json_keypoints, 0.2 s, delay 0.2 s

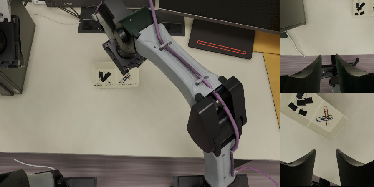R 348 18 129, 23 15 -96, 59 -81 2, 41. L 275 270 311, 48 -1 -88, -2 -100 -1, 27. Camera 2 11 818, 35 -3 -93, -2 -100 3
{"right": {"points": [320.2, 0.1, 244.2, 330.2, 42.9, 128.4, 366.5, -6.6, 129.5]}, "left": {"points": [217.6, 270.9, 416.1, 274.9, 246.9, 310.8, 275.9, 293.4, 311.0]}}

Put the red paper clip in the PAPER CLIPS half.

{"right": {"points": [286.6, -10.1, 272.5, 312.7, 44.0, 162.9, 345.9, -17.8, 162.8]}, "left": {"points": [217.9, 270.9, 415.9, 275.2, 247.2, 310.5, 276.2, 293.3, 310.8]}}
